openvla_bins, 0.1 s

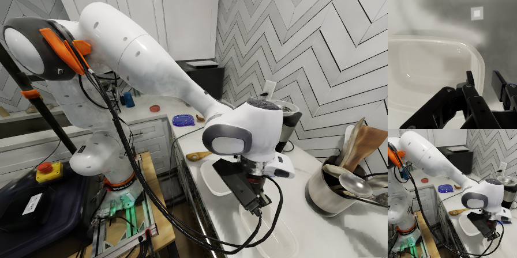R 181 247 422, 7 89 46, -37 -40 84, 28. Camera 508, -2 -82 -58

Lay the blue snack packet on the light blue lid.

128 124 126 129 131 128 93
